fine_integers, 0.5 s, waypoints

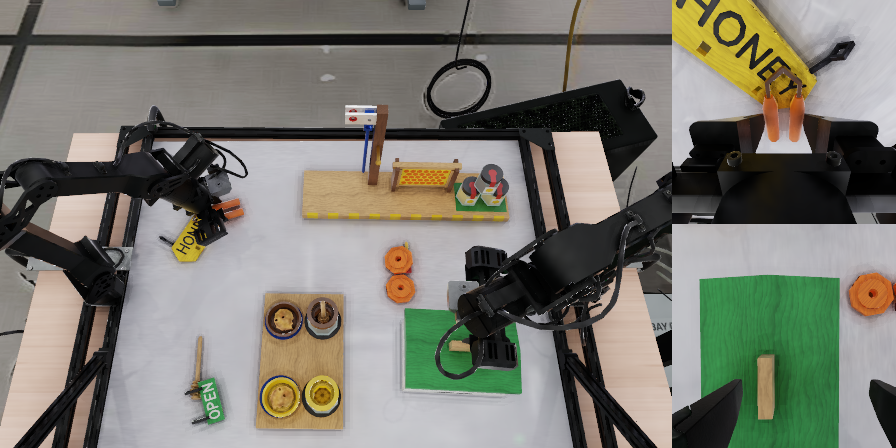R -103 -208 202, 2 26 -97, 100 -5 0, 67. L 173 246 26, 17 -34 -93, 93 38 3, 40. Camera -314 8 1000, 43 -1 -90, 0 -100 1
-10284,-20783,20153,-21337,-20339,-2877,6728,17337,24559,2562,15631,23128,-2676,3974

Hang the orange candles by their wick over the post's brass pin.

-10285,-20788,20130,-21353,-20350,-2888,6828,17281,24638,4536,15595,23138,-2658,3163
